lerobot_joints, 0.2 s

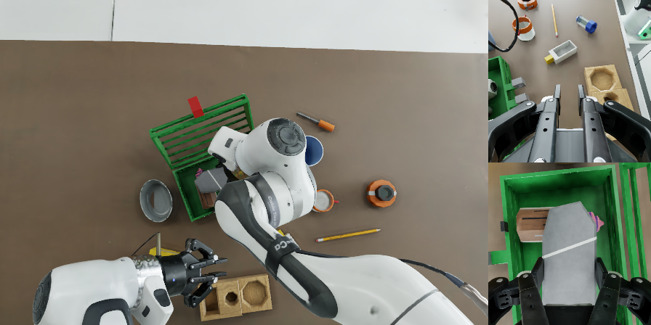R joints 25 28 9 -99 20 132 -86, 537 37 56, -11 33 -94, 95 30 0, 61. L joints 1 -27 -41 -151 -82 129 109, 328 34 152, 1 -71 -71, -100 -2 0, 23. Camera 449 0 875, 16 -2 -99, 2 -100 2
{"right_j1.pos": 25.1, "right_j2.pos": 28.1, "right_j3.pos": 8.9, "right_j4.pos": -99.0, "right_j5.pos": 20.1, "right_j6.pos": 132.2, "right_j7.pos": -86.0, "right_grip.pos": 69, "left_j1.pos": 1.2, "left_j2.pos": -26.8, "left_j3.pos": -41.4, "left_j4.pos": -150.6, "left_j5.pos": -81.5, "left_j6.pos": 128.9, "left_j7.pos": 108.7, "left_grip.pos": 27}

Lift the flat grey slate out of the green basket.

{"right_j1.pos": 25.4, "right_j2.pos": 27.9, "right_j3.pos": 8.6, "right_j4.pos": -99.5, "right_j5.pos": 19.5, "right_j6.pos": 132.3, "right_j7.pos": -85.5, "right_grip.pos": 23, "left_j1.pos": 1.2, "left_j2.pos": -26.8, "left_j3.pos": -41.4, "left_j4.pos": -150.6, "left_j5.pos": -81.5, "left_j6.pos": 128.9, "left_j7.pos": 108.7, "left_grip.pos": 27}
